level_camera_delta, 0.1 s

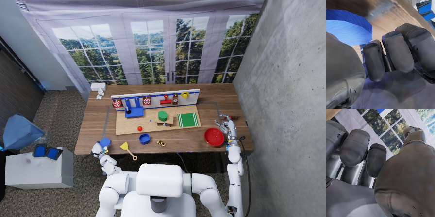R 393 1077 625, -61 34 71, -75 4 -66, 43, tips -59 -132 244, -56 -184 245, -21 -128 155, -1 -126 152, 16 -134 143. L -469 1347 537, 11 91 40, -98 3 21, 77, tips -83 130 217, -84 222 215, -33 154 119, -11 157 116, 4 170 108. Camera 1381, 0 83 55, 100 0 0

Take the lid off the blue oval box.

R500500500500500500501t500499500i500501500r500500500 L505511505500500501458t500500500m500500500
